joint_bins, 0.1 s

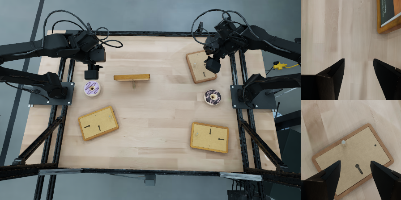R joints -43 65 43 -44 -8 -25, 161 -263 112, 17 37 -91, 95 -32 5, 41. L joints 28 62 42 -45 -4 29, 126 243 117, 25 -33 -91, -97 -2 -26, 40. Camera -299 -6 884, 30 1 -95, 2 -100 -1

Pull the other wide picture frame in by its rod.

125 125 126 125 127 127 134 128 128 128 128 128 128 128
